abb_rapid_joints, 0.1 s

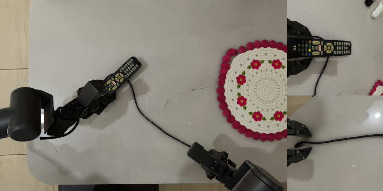R joints -72 -111 120 -143 -33 53 14, 117 -425 13, 0 -1 -100, 81 -59 1, 28. L joints -49 33 -83 -113 80 41 42, 368 -64 27, 42 -46 -79, -73 -68 1, 48. Camera 305 -158 902, 4 -4 -100, -1 -100 4
T_ROB_R: MoveAbsJ [-71.7,-110.8,120.1,-142.7,-32.7,52.8,14.1], vmax, fine, tool0;
T_ROB_R: g_MoveTo 28.3;
T_ROB_L: MoveAbsJ [-49.1,33.2,-82.7,-112.5,80.3,41.3,41.6], vmax, fine, tool0;
T_ROB_L: g_MoveTo 47.8;

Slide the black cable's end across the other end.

T_ROB_L: MoveAbsJ [-49.1,33.1,-82.8,-112.3,79.9,41.3,41.4], vmax, fine, tool0;
T_ROB_L: g_MoveTo 4.4;
